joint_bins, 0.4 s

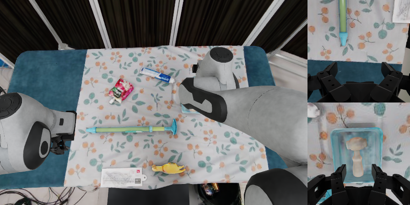R joints -2 22 6 -122 -3 144 -37, 575 -211 85, -1 0 -100, -3 -100 0, 50. L joints 7 -18 3 -160 1 142 49, 368 312 161, 0 0 -100, -100 -7 0, 84. Camera 232 -9 867, 37 -1 -93, 2 -100 2

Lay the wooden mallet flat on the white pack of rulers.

129 139 128 129 125 138 128 150 128 129 128 129 128 128 128 252
